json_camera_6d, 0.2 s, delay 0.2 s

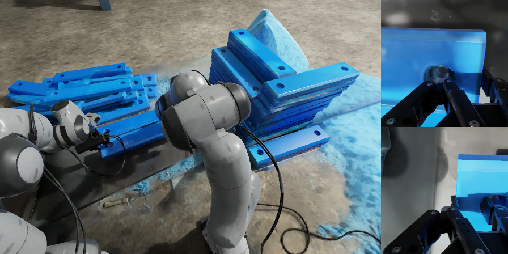R -45 -51 1119, 2 45 89, -89 41 -19, 34. L -458 111 996, 11 57 81, -89 42 -18, 35. Camera 944, 0 -62 -78
{"right": {"position": [-0.045, -0.051, 1.119], "rotation": [0.446, 0.795, -0.411, -0.895, 0.406, -0.186], "gripper": 0.034}, "left": {"position": [-0.458, 0.111, 0.996], "rotation": [0.450, 0.702, -0.552, -0.887, 0.425, -0.182], "gripper": 0.035}}

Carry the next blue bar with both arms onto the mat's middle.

{"right": {"position": [-0.067, -0.042, 1.154], "rotation": [0.446, 0.795, -0.412, -0.895, 0.404, -0.190], "gripper": 0.000}, "left": {"position": [-0.476, 0.125, 1.032], "rotation": [0.450, 0.694, -0.562, -0.886, 0.425, -0.184], "gripper": 0.000}}
